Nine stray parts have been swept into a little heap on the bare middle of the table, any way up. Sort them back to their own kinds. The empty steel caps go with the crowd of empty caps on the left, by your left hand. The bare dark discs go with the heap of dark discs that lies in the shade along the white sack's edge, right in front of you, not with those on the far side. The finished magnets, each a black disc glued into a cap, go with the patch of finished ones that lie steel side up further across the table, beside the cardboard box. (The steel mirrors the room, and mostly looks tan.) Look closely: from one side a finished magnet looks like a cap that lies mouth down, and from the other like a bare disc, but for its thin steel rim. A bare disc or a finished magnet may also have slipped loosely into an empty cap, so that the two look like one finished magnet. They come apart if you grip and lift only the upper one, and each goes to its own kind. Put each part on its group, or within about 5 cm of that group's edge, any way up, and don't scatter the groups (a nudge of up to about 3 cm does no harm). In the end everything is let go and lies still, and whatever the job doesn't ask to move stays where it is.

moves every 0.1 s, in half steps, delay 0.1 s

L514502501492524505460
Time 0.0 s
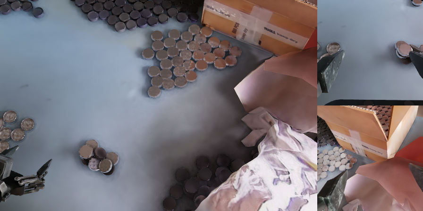C567 R597672351485557581599503516089e639612206 L427712312532559574592498462089e411670170

L528504503483550510460
L523504508481558516467e323452603
L521506508484558518486e336434617
L524510504484558518500
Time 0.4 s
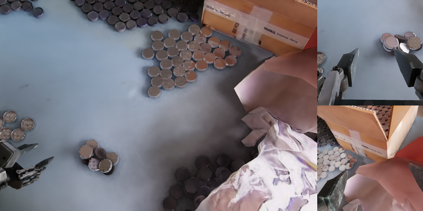C567 R597672351485557581599503516089e639612206 L434713313551570550571498430048e388663186

L525510506484558520500
L527510508488558521500
L527510508490560521500e416396656
L526512504492560523500e435374663
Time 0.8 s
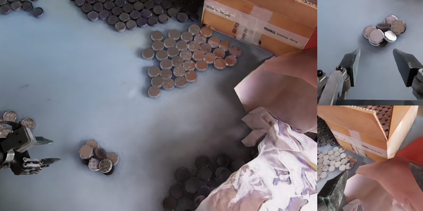C567 R597672351485557581599503516089e639612206 L440715313555581519536498407048e367644215

L520512504494558525500
L522512504496558524500
L518514504498558526500
L516518503503560528500
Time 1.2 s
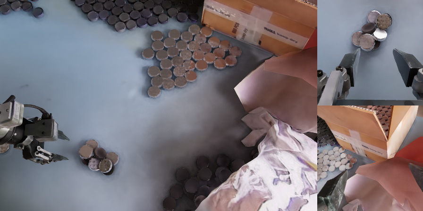C567 R597672351485557581599503516089e639612206 L446716315544590497494499400048e364614250

L522520498502560526500
L526516502506558524500
L527514506508560521500
L529512505512560519500
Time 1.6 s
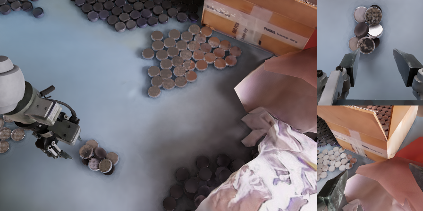C567 R597672351485557581599503516089e639612206 L451719315523596486453499412048e378594276

L529512505514560519500
L530512501514560517500
L532514501516560517500
L532514501517560512500
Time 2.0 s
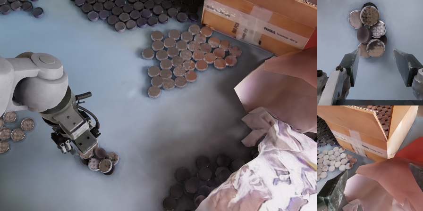C567 R597672351485557581599503516089e639612206 L456722317505600492421499439048e391587289

L534514497519560510500e547492536
L520508494511534505500
L511504489500510502500
hold
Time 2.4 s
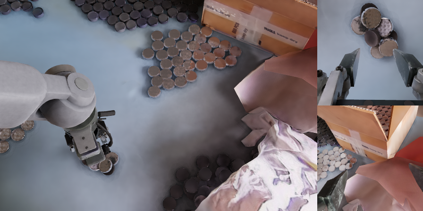C567 R597672351485557581599503516089e639612206 L460723317499600500408499461048e398586295

hold
hold
hold
L478506502519500506500
L458510506535500513500
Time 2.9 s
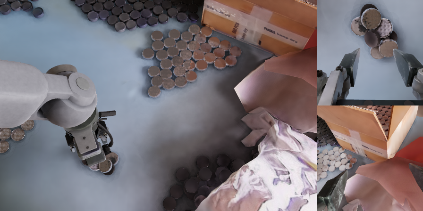C567 R597672351485557581599503516089e639612206 L458724319497600506408499461048e400586296

L463526489538502517500
L475540490538502519500
L488546481521502512500
L496544478506502503500
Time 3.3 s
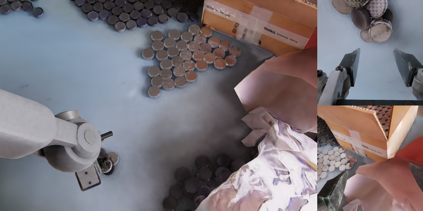C567 R597672351485557581599503516089e639612206 L453730319486594531408499461048e404589300

L497532494e501534516
L498526498
L498516500
L500510502
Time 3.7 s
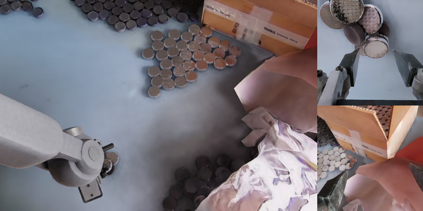C567 R597672351485557581599503516089e639612206 L452735318486594531408499461048e406594304

L502504502500500500480
L500502502500500500480
L500500502500500500485
L500500500500500500494
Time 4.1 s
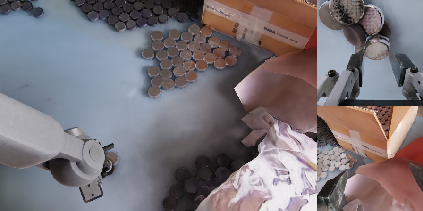C567 R597672351485557581599503516089e639612206 L452736318486594531408499461034e406595304

L500500500500500500494
L500500500500500500494
L500490500500500500504
L500482500
L501458506e472478474
L499440510e462466461
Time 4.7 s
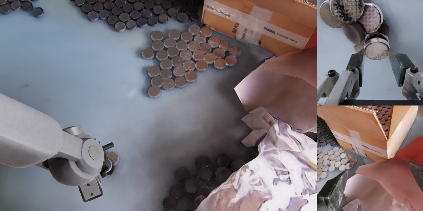C567 R597672351485557581599503516089e639612206 L451733318485594530408498461034e404592302

L501440530
L496450543
L495470535
L498486518
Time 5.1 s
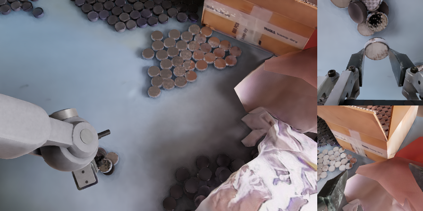C567 R597672351485557581599503516089e639612206 L451723324486594531408499461034e400587297

hold
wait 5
L524500518498502500500
L547502536496504498500
L580502567496506496500
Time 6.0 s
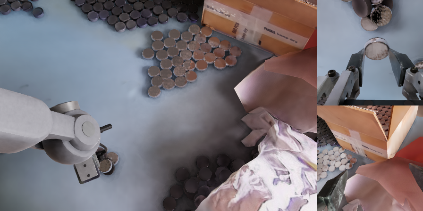C567 R597672351485557581599503516089e639612206 L455723327487595530407499462034e404587299

L594504580496504498500
L605506591498504498500
L603512589496506496500
L598526585496504496500e572548546
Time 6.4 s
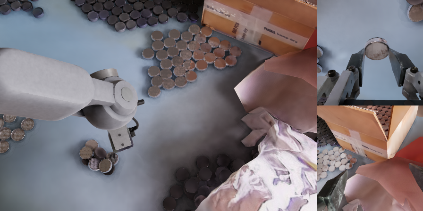C567 R597672351485557581599503516089e639612206 L475725341489596526406498467034e417591308

L596538586496504496500
L574552562496504496500
L548554546496502498500
L522548522
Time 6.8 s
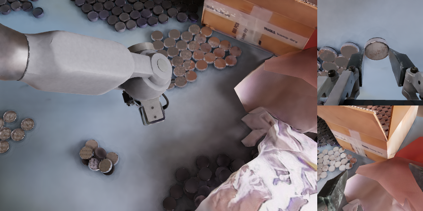C567 R597672351485557581599503516089e639612206 L489733353491597522405498470034e429600315

L511536513e505542510
L504524504e490534505
L502516500
L502508502502500498514
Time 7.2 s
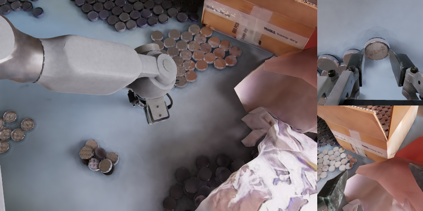C567 R597672351485557581599503516089e639612206 L491738354491597522405498470034e431606316

L500504504502500498514
L502504498500500500512
L502504498
L502504498
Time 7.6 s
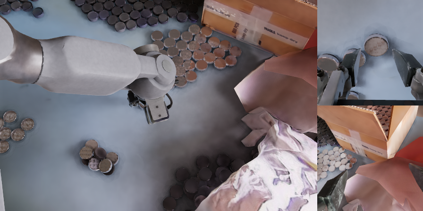C567 R597672351485557581599503516089e639612206 L491738355492597522405499470047e430607317

hold
hold
hold
hold
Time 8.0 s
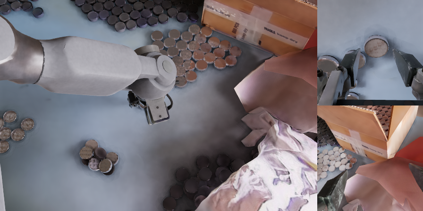C567 R597672351485557581599503516089e639612206 L491739355492597522405499470047e430606316

hold
L500486500
L500474500
L490458481499490492500
L476450458497482484500
L455460420496478478500
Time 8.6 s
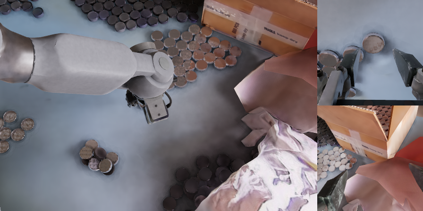C567 R597672351485557581599503516089e639612206 L488732351495598521407503463047e422604313

L444472393496478478500
L436488369494480478500
L438494369494480478500e370514421
L436502369494480480500
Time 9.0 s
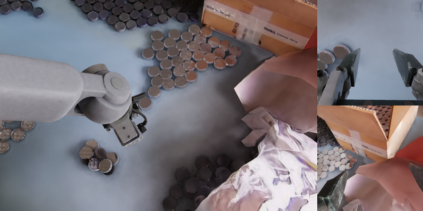C567 R597672351485557581599503516089e639612206 L475729330507598519417516447047e398603300

L438508369494480478500
L450510390494482480500
L462510413494482482500
L482502457497490490500
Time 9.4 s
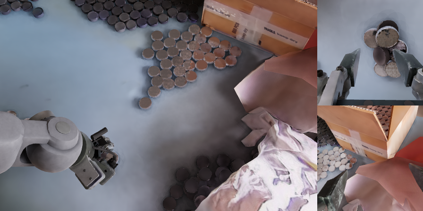C567 R597672351485557581599503516089e639612206 L464731310518597518428525436047e378608284

L494500482
L502496502
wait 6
L506516503
L511534507496500502500
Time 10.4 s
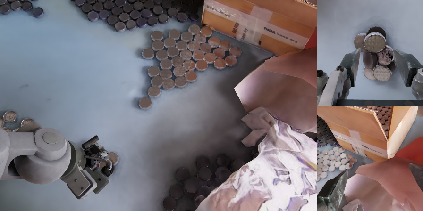C567 R597672351485557581599503516089e639612206 L464731308519597518429526435047e375609280

L507536507
L503528510
L500518504
L500512502
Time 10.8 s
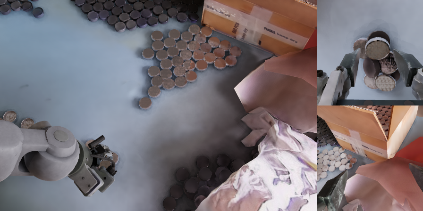C567 R597672351485557581599503516089e639612206 L465737309518597516428524434047e379611285

L500506502500500500480
L498504502500500500480
L498502502500500500485
L498502500500500500491
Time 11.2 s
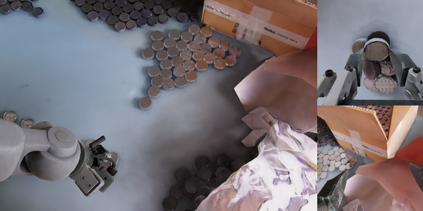C567 R597672351485557581599503516089e639612206 L466737309518597516428524434037e379611286

L498502500500500500491
L500502500500500500491
L498492500
L496484500
L496460504
L497440508
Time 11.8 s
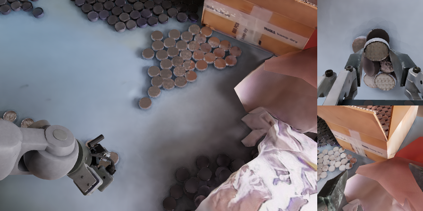C567 R597672351485557581599503516089e639612206 L464734309517597515428523434037e377610283

L494440527
L490448541
L489472533
L496488518
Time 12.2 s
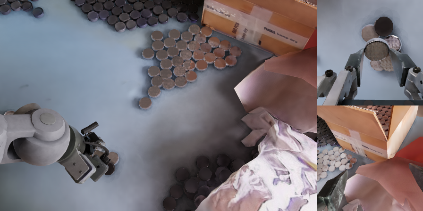C567 R597672351485557581599503516089e639612206 L463725315518597516428524434037e375606278

hold
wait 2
L471500509499492506490
L443500517497484512490
L409502532497476516490
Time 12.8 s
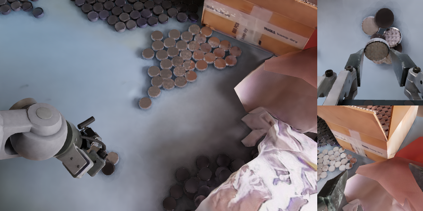C567 R597672351485557581599503516089e639612206 L457725316513598515431520430037e373606276

L389502538496474518490
L377508543496474518490
L380512545498474518490
L381526541496474520490
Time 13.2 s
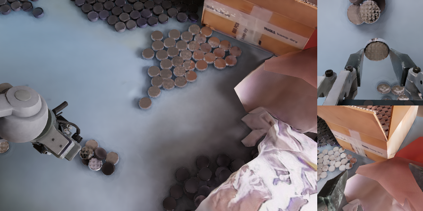C567 R597672351485557581599503516089e639612206 L434726323498599513442509419037e371606272

L385536539496474520490
L410550528496476518490
L437558516495478516490
L468548507497488510490
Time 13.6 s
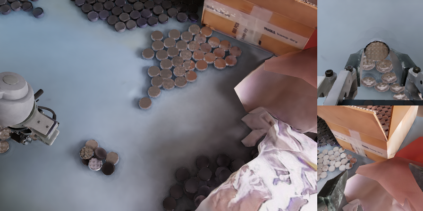C567 R597672351485557581599503516089e639612206 L417735330484598508456500410037e373607275

L484536503498496504490
L496524500
L498516498
L500508500500500500514
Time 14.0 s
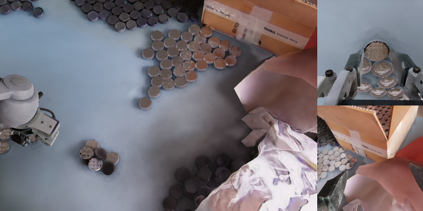C567 R597672351485557581599503516089e639612206 L415740330482598507458499409037e375608279

L500504500500500500512
L502502500500500500509
hold
hold
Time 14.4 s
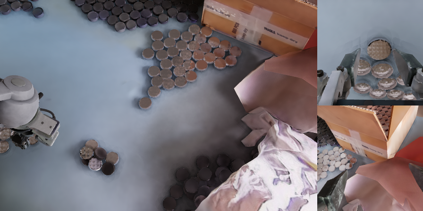C567 R597672351485557581599503516089e639612206 L415741330482598507458499409047e375608279

hold
hold
L500488500
L500474500
L520454498492490497500
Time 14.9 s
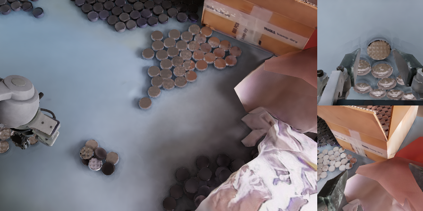C567 R597672351485557581599503516089e639612206 L415738330482598507458499409047e376607280

L542442494481480492500
L576446501479478490500
L596460499479476492500
L610480490475476492500
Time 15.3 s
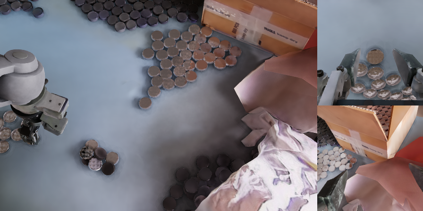C567 R597672351485557581599503516089e639612206 L429729327488599489473486405047e380605286

L609492488475476490500
L607502488475474490500
L607508486475474490500e566514562
L591512490479478492500e563512552
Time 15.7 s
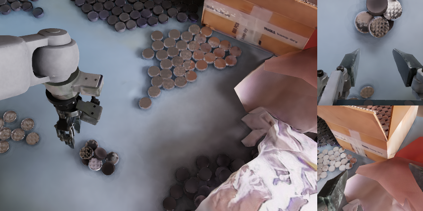C567 R597672351485557581599503516089e639612206 L453728322501595468489469406047e391608298

L570514496482480496500
L534510499490488497500
L508504503
hold
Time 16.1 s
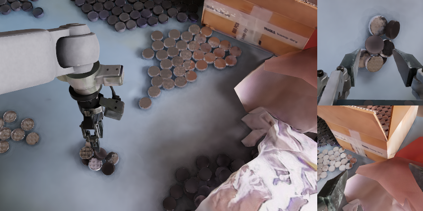C567 R597672351485557581599503516089e639612206 L462730322506592461496461408047e399610304

hold
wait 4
L501524490500500502500
L500550480
L498546476
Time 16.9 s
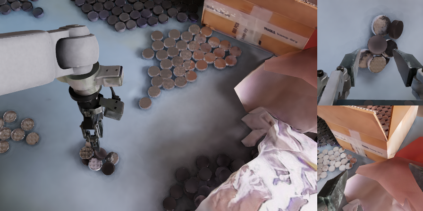C567 R597672351485557581599503516089e639612206 L462734321505593462496463407047e399611304

L498530480e523490514
L501516492e528476516
L494508497
L496502498500502502480
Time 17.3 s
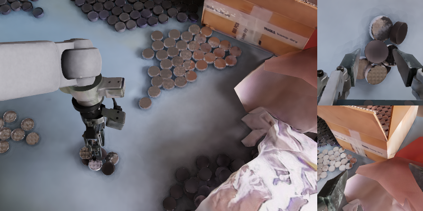C567 R597672351485557581599503516089e639612206 L462739318505592461496462408047e402611306

L500500500500502502480
L500500500500500502485
L500500500500500500494
L498500500500500500494
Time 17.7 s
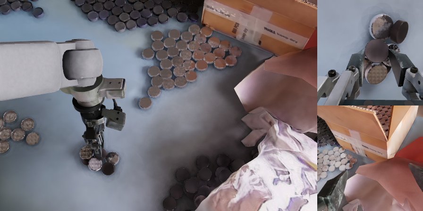C567 R597672351485557581599503516089e639612206 L462739318504592461496462408033e402610306

L500500500500500500494
L502490502500500500504
L504482504
L510460499e516452501
L514442495e518436496
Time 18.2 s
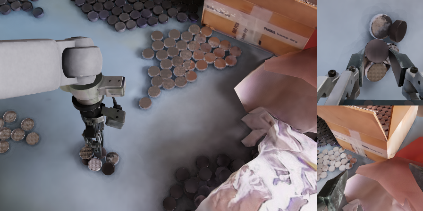C567 R597672351485557581599503516089e639612206 L462735318505592461497461408033e403607306

L523442492
L535454483
L527474484e522470502
L512490495e518478502
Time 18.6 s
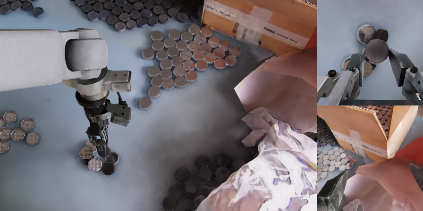C567 R597672351485557581599503516089e639612206 L468726316505592461496461408033e406600306

hold
hold
hold
hold
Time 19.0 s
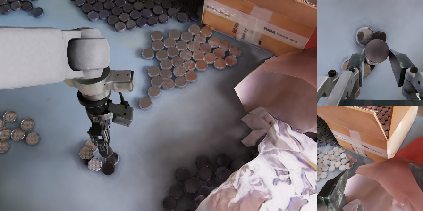C567 R597672351485557581599503516089e639612206 L467726316504592461496462408033e408597306

L531500489503512490500
L558500479508524481500
L577500467510534473500e519490506
L581504462509540469500e519494508
L575506465509540471500
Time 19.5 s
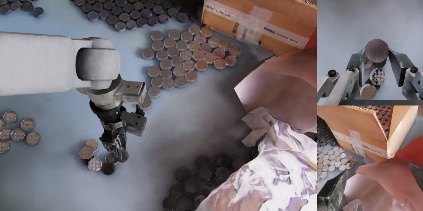C567 R597672351485557581599503516089e639612206 L481726312513593466469471409033e409597307

L577508465511538471500
L579516463509540469500
L579522461509540469500
L566538470510534473500
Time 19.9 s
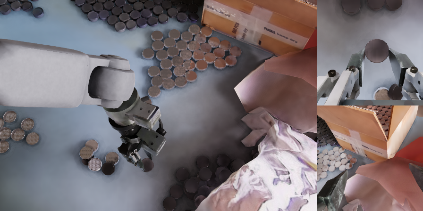C567 R597672351485557581599503516089e639612206 L497729306524592469441489420033e412601309

L554546471508532475500
L530544481503518486500
L513536491500504496500
L502524500
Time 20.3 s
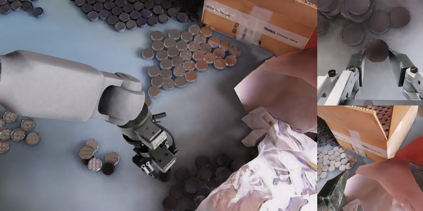C567 R597672351485557581599503516089e639612206 L505736302530590469429499429033e416607312

L500514500
L500508500500500500514
L500506500500500500514
L500504500500500500512
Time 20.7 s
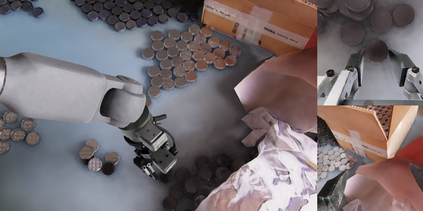C567 R597672351485557581599503516089e639612206 L505738302530590469429499429043e416608313

L500504500500500500505
hold
hold
hold
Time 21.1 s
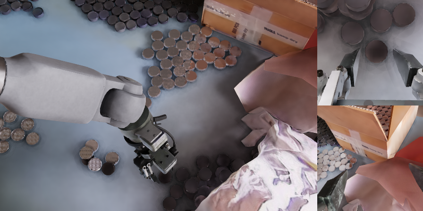C567 R597672351485557581599503516089e639612206 L505738302530590469429499429047e416608313

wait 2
L500486500
L500474500
L475460508515514507500
L447454517527526512500
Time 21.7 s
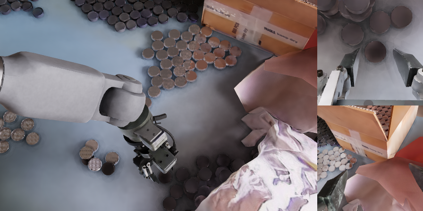C567 R597672351485557581599503516089e639612206 L503735303528592471427501432047e415604311

L425460519534532515500
L410476522536534517500
L403486521536534517500
L402490521536532517500
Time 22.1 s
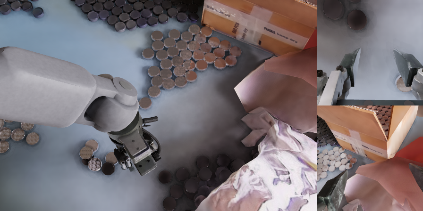C567 R597672351485557581599503516089e639612206 L486730309512599492412507453047e413591307

L401496519536532517500
L403498517536532517500e477468472
L401502515534532517500e480476476
L403506515534532517500
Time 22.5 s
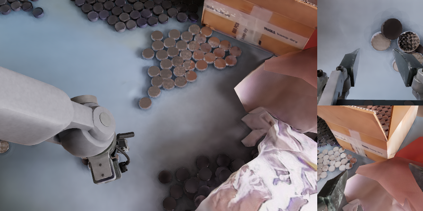C567 R597672351485557581599503516089e639612206 L467730315501598517403505478047e411584302

L411508514530528515500
L420510507525524514500
L454506502515512509500
L481504492
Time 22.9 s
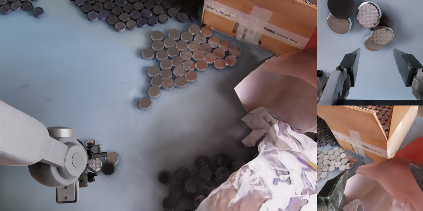C567 R597672351485557581599503516089e639612206 L452732318497594535400499495047e411581301

hold
hold
hold
L500516500500510500500
L500536500500520500500
